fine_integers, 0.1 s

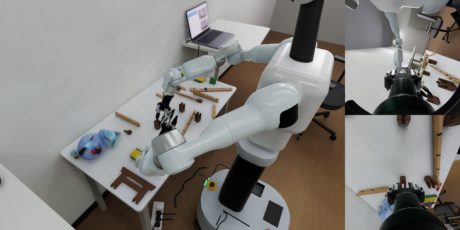R 588 59 53, 8 47 -88, -98 18 1, 41. L 428 128 247, 17 -97 20, -21 -23 -95, 43. Camera -2 800 962, 41 -62 -67, -84 -55 0
58813,5934,5349,-17466,21024,4504,4102,42844,12767,24705,4163,-19113,23850,4282

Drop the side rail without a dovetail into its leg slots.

58140,4096,10419,-17651,20960,4363,4033,42861,12744,24729,4177,-19116,23851,4410
